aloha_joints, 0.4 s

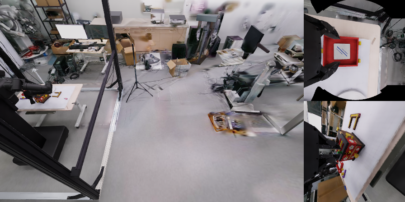R joints -39 -48 94 -133 107 -14 67, 280 -4 154, 62 32 -72, -46 89 -1, 20. L joints -48 39 -58 -62 92 53 33, 512 306 37, 27 1 -96, 5 -100 0, 94. Camera -1253 -1711 1713, 67 -1 -74, -2 -100 0
[-0.830, 0.677, -1.017, -1.090, 1.608, 0.917, 0.575, 0.87, -0.676, -0.832, 1.640, -2.319, 1.876, -0.252, 1.169, 0.18]

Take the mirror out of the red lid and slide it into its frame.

[-0.845, 0.655, -1.029, -1.054, 1.589, 0.913, 0.550, 0.86, -0.676, -0.832, 1.640, -2.319, 1.876, -0.252, 1.169, 0.18]
